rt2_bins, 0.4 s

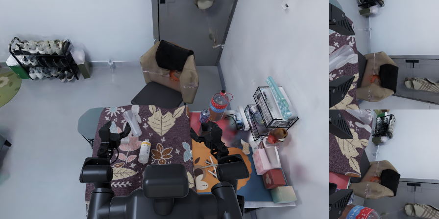R 464 -218 249, 87 34 -36, 36 -93 -1, 108. L 481 239 265, 93 -11 -35, -11 -99 0, 91. Camera -90 5 1245, 55 -2 -83, -3 -100 1

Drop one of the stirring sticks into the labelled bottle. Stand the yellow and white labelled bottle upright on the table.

0 118 124 115 121 149 168 0 124 120 119 134 167 128 42
